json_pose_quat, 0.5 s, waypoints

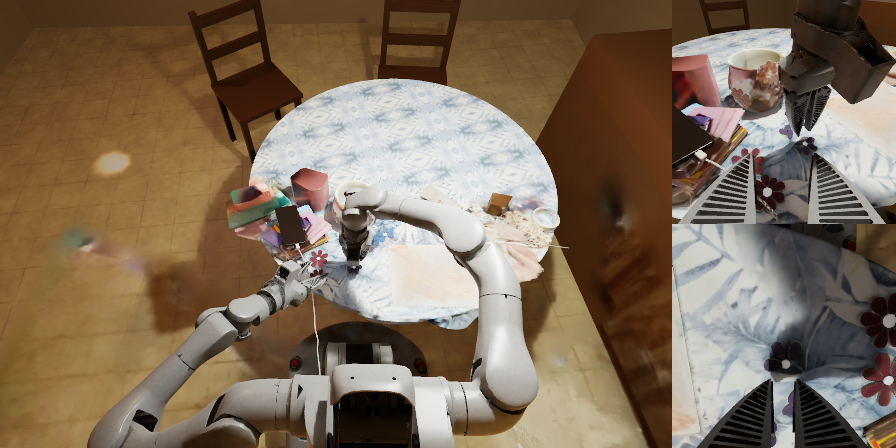R 540 16 41, 9 -1 -100, 8 100 0, 22. L 437 138 142, 67 -47 -58, -57 -82 0, 59. Camera -122 35 1264, 54 3 -84, 2 -100 -3
{"right": {"position": [0.540, 0.016, 0.041], "rotation": [0.047, 0.042, 0.998, -0.004], "gripper": 0.022}, "left": {"position": [0.437, 0.138, 0.142], "rotation": [0.138, 0.847, -0.267, 0.438], "gripper": 0.059}}

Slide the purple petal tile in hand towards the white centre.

{"right": {"position": [0.570, 0.027, 0.027], "rotation": [0.075, 0.240, 0.968, -0.018], "gripper": 0.023}, "left": {"gripper": 0.060}}
